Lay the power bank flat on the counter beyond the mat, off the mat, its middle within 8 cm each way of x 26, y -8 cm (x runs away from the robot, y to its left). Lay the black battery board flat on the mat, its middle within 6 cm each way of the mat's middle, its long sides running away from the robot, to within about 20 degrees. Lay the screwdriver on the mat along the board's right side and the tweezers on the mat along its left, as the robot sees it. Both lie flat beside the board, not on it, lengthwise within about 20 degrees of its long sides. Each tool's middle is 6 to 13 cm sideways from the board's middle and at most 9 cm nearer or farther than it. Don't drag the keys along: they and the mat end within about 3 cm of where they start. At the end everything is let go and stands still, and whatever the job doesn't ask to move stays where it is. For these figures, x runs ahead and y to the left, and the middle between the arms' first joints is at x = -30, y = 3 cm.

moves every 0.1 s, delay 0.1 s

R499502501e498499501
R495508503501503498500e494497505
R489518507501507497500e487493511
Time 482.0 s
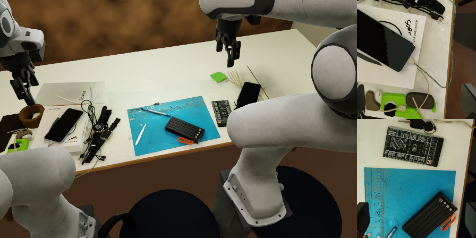C550 R543638432503600499528498404085e573553320 L393641392499600495525496403085e423552281

R483532510502512495500e479489520
R477549511502516494500e470485530
R473564510502520494500e464483540
R469574507501522495500e460482549
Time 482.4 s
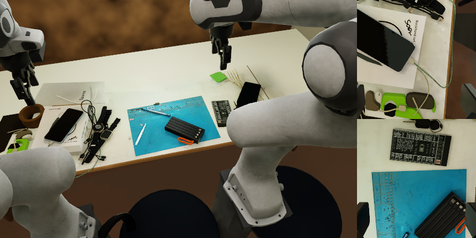C550 R538644434508600504518502402085e569551323 L393641392499600495525496403085e423552281

R467581501501524497500e460483555
R464584494500524499500e461486560
R463585486500525501500e465489562
R462583478499525503500e469492563
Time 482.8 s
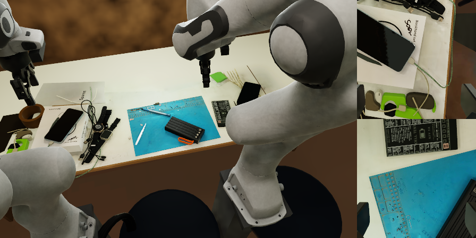C550 R528666434513599505496506400085e559547335 L393641392499600495525496403085e423552281

R462578471499524506500e474496562
R462571465498523508500e480498560
R464561462497522509500e485500556
R467551462497521509500e489502551
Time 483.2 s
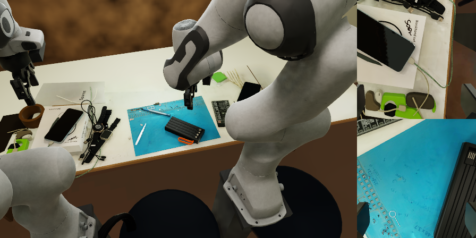C550 R515689425509599504472507404085e551546352 L393641392499600495525496403085e423552281

R471540465496519509500e493503544
R476530470496515509500e496503537
R484521479496511507500e498503528
R492514487497508505500e499502520
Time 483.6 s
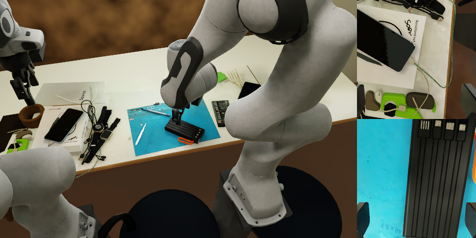C550 R507697417503600502459503409085e549546360 L393641392499600495525496403085e423552281

R496510492498505503500
R499507495498504502500
R500506495499503502500
R500506495498503501500
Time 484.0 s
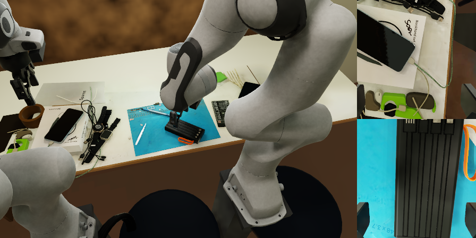C550 R506699416501600501456502410085e549546363 L393641392499600495525496403085e423552281

R500506495498503501500
R500506495498502501500
R500505496
R499503498
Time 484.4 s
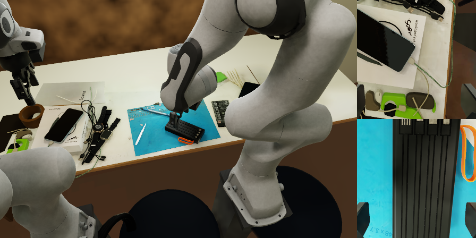C550 R506700415501600500455500411085e549546364 L393641392499600495525496403085e423552281

hold
hold
hold
R500498501
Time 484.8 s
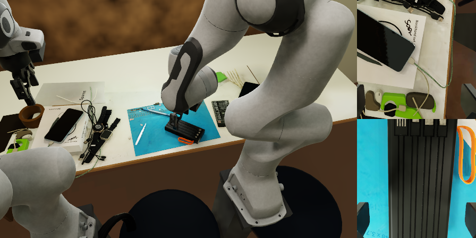C550 R506700414500600499454499411085e549547366 L393641392499600495525496403085e423552281

R500498501
R500498501
R500498501
R500498501
R500498501
R500498501
R500498501
R500498501
R500498501
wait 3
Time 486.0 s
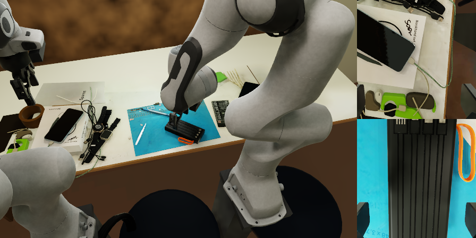C550 R505700414500600499454499411085e549547366 L393641392499600495525496403085e423552281

hold
hold
R502500500
R502501499
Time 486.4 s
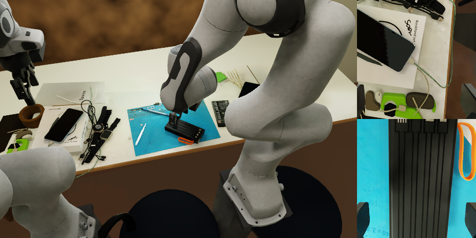C550 R505700414500600500454500411085e549546365 L393641392499600495525496403085e423552281

R502501499
R502501499
hold
hold
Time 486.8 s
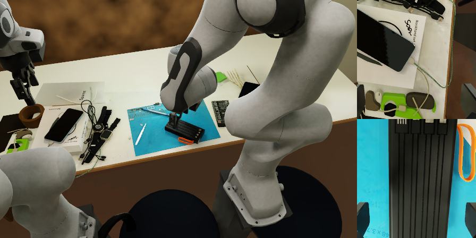C550 R505700414500600499454500411085e549546365 L393641392499600495525496403085e423552281

hold
R501509499500502500500
R501516497500504500500
R500519496500505501500
R496523495498504503500
R493524494496503505500
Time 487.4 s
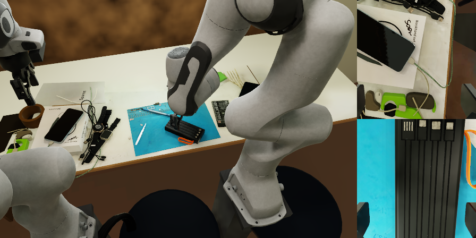C550 R507701415505600503454505412085e550547368 L393641392499600495525496403085e423552281

R491523494496503506500
R488521494495502506500
R486517495496502505500
R486516496497502504500
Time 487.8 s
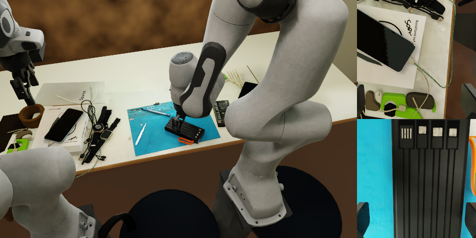C550 R509706414503600502452504412085e552548377 L393641392499600495525496403085e423552281

R487516497497502504500
R488517497497501504500
R489515497497501504500
R489513497497501504500
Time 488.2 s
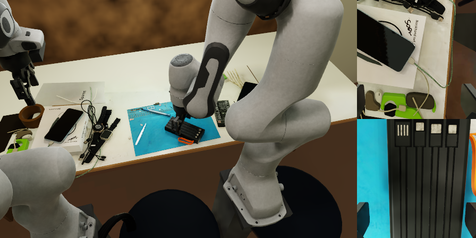C550 R508708414503600502452504412085e552550381 L393641392499600495525496403085e423552281

R489511496497502503500
R489510497497501503500
R490509497497501503500
R491509497497501503500
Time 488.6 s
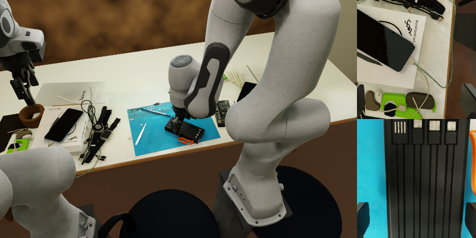C550 R507709414502600502452503412085e551551383 L393641392499600495525496403085e423552281

R494508497498501502500
R497506497
R499502498
hold
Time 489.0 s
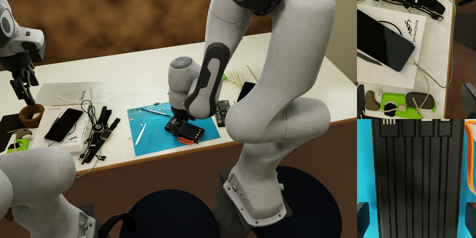C550 R505711413500600499451500413085e551552388 L393641392499600495525496403085e423552281

R500497501
R501496501
R501496501
R501497501
R501497501
R501497501
R502497501
R502497501
R502497501
